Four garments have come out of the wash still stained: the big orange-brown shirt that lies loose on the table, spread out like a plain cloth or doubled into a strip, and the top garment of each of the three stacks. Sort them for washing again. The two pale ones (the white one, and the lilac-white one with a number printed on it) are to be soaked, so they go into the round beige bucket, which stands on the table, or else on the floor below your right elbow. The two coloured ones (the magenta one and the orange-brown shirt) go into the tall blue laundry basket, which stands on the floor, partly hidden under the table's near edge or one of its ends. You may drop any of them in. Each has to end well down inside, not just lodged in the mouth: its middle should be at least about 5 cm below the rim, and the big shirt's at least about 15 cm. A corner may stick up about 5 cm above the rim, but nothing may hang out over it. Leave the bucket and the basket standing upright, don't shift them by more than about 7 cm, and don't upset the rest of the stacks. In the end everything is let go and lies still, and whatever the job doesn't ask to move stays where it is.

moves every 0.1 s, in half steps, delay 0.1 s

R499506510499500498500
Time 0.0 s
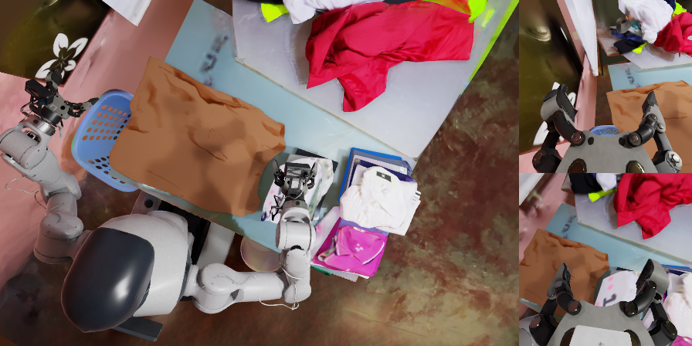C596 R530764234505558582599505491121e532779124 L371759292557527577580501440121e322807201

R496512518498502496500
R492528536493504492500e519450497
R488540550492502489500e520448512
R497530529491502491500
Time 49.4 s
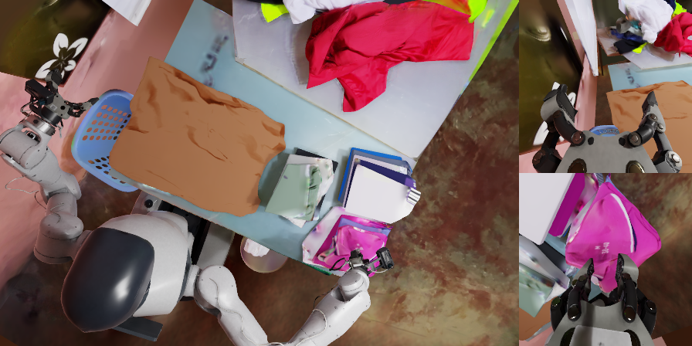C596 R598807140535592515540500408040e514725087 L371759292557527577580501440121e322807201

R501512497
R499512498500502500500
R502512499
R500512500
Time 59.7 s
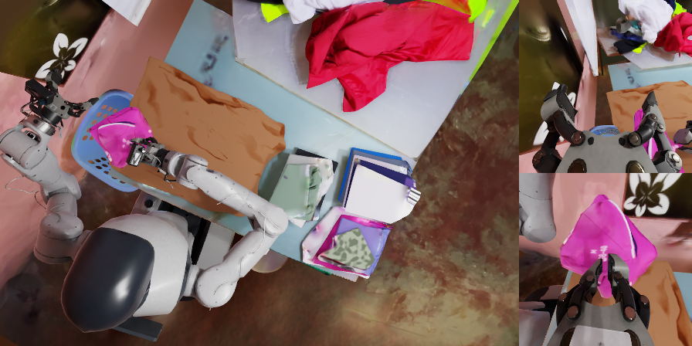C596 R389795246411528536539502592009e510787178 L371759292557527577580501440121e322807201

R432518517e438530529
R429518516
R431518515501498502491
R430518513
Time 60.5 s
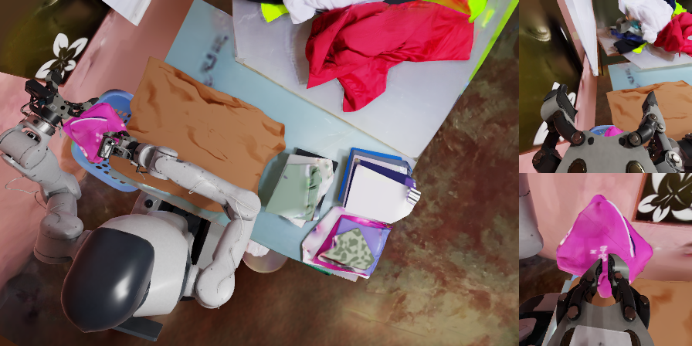C596 R362806251411529535537502593009e487793189 L371759292557527577580501440121e322807201

R431520512502502504491e431516508
R431520512e431514503
R438518511
R447512508501502502491
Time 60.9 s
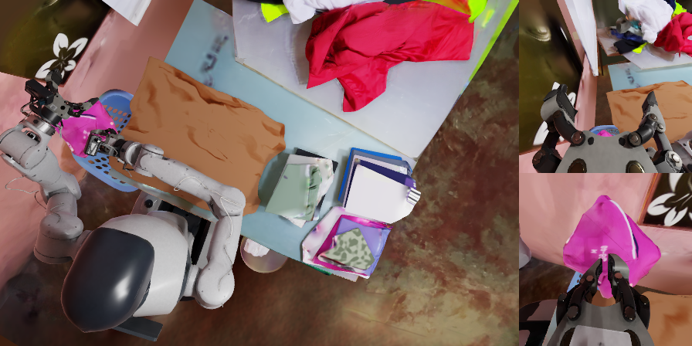C596 R349811254411528536538501593009e474795191 L371759292557527577580501440121e322807201

R458510507
R473504505
R479504507
R479504507
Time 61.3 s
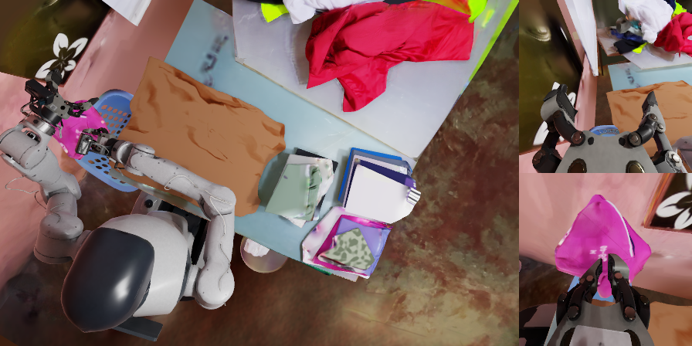C596 R341814254411528536538501592009e466794191 L371759292557527577580501440121e322807201

R480504504500502500491
R484500504
R487500505
R489500506
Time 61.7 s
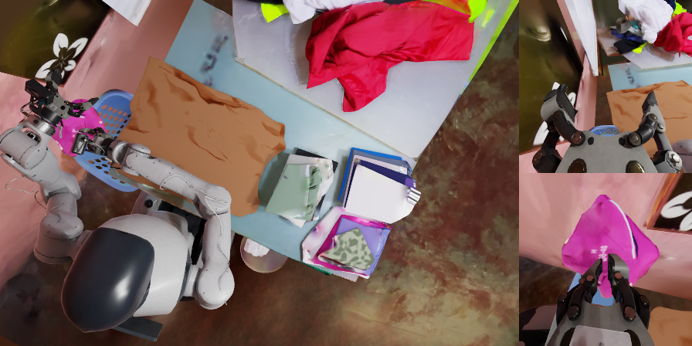C596 R338815255411528537539500592009e463794191 L371759292557527577580501440121e322807201

R489500506
R487500505499502503491
R491498505
R496496502
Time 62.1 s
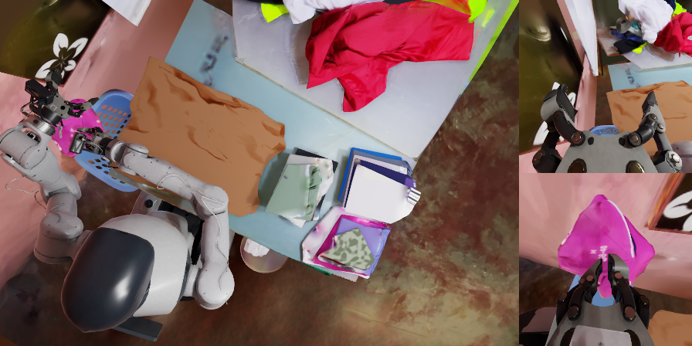C596 R336816255412528537539501592009e460794191 L371759292557527577580501440121e322807201

R500496504
R501496506
R501496506
R500496504
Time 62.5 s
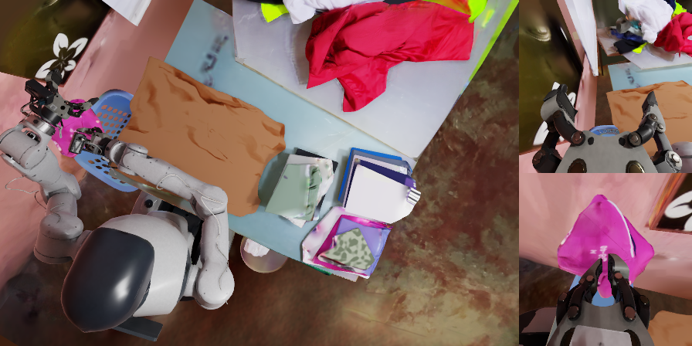C596 R335816255412528537539501592009e460794191 L371759292557527577580501440121e322807201

R501496502
hold
hold
hold
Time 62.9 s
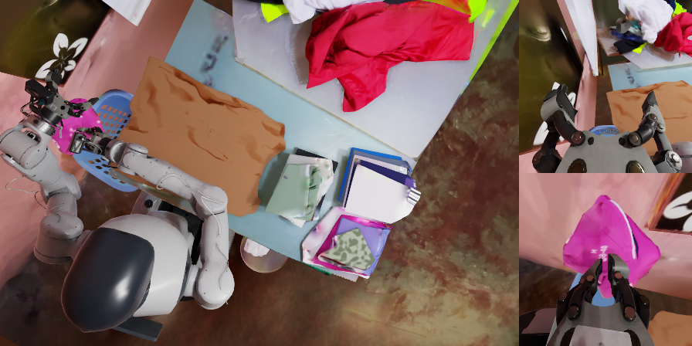C596 R335816255412528538539501592009e460794191 L371759292557527577580501440121e322807201

hold
hold
hold
hold
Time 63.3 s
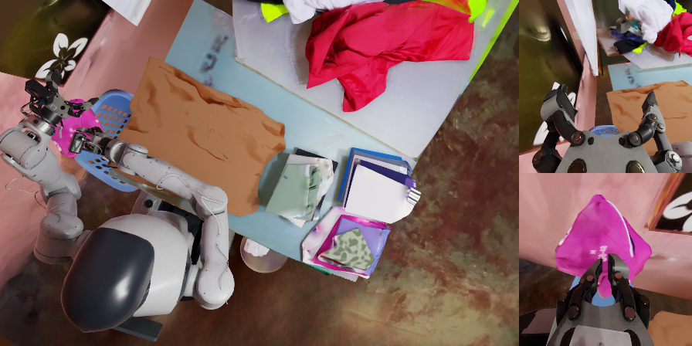C596 R335816255412528538539501592009e460794191 L371759292557527577580501440121e322807201

hold
hold
hold
hold
